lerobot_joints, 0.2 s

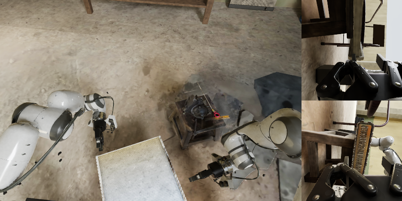R joints -5 44 5 -139 64 100 -98, 233 -238 18, -42 90 -10, -14 4 99, 79. L joints -17 67 9 -79 -35 58 -104, 349 273 38, -96 -27 -2, -2 -3 100, 54. Camera 35 -45 978, 58 5 -81, 9 -100 0
{"right_j1.pos": -4.7, "right_j2.pos": 43.8, "right_j3.pos": 4.7, "right_j4.pos": -138.9, "right_j5.pos": 63.8, "right_j6.pos": 99.9, "right_j7.pos": -98.3, "right_grip.pos": 89, "left_j1.pos": -16.9, "left_j2.pos": 67.0, "left_j3.pos": 8.8, "left_j4.pos": -78.7, "left_j5.pos": -35.1, "left_j6.pos": 57.8, "left_j7.pos": -104.5, "left_grip.pos": 61}

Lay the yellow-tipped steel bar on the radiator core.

{"right_j1.pos": -1.8, "right_j2.pos": 34.1, "right_j3.pos": 2.0, "right_j4.pos": -131.2, "right_j5.pos": 50.9, "right_j6.pos": 102.3, "right_j7.pos": -92.8, "right_grip.pos": 81, "left_j1.pos": -15.8, "left_j2.pos": 66.1, "left_j3.pos": 9.0, "left_j4.pos": -79.2, "left_j5.pos": -33.7, "left_j6.pos": 55.4, "left_j7.pos": -103.7, "left_grip.pos": 60}
